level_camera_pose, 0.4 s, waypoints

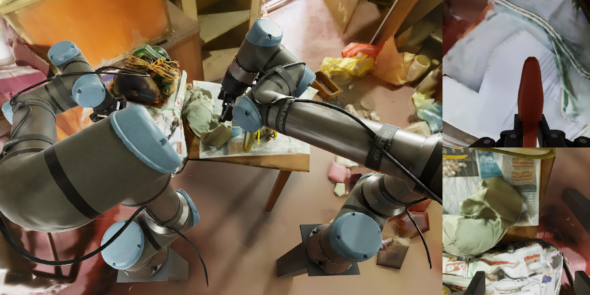R -16 680 523, -34 94 -1, 3 0 -100, 87. L -386 770 547, 11 99 1, 78 -9 62, 18. Camera 931, -2 87 49, 100 2 0
R496670381466594499503500400087 L404693387511599501578491562018

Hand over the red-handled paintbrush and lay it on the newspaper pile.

R496670380466594499502500400088 L400694385512599500581490558000
